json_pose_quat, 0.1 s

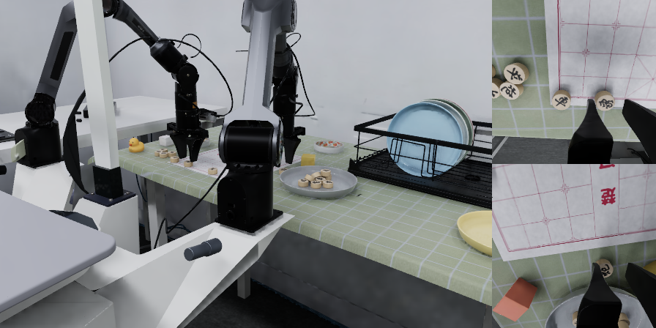R 387 -138 34, 0 0 -100, 95 -31 0, 38. L 287 100 33, 0 0 -100, -12 -99 0, 38. Camera -567 -676 372, 79 54 -30, 57 -82 0
{"right": {"position": [0.387, -0.138, 0.034], "rotation": [0.001, -0.808, -0.589, -0.002], "gripper": 0.038}, "left": {"position": [0.287, 0.100, 0.033], "rotation": [0.001, -0.998, 0.062, 0.003], "gripper": 0.038}}

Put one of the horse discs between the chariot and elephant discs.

{"right": {"position": [0.381, -0.147, 0.057], "rotation": [0.001, -0.817, -0.576, -0.001]}, "left": {"position": [0.300, 0.136, 0.048], "rotation": [0.002, -0.999, -0.030, 0.009]}}
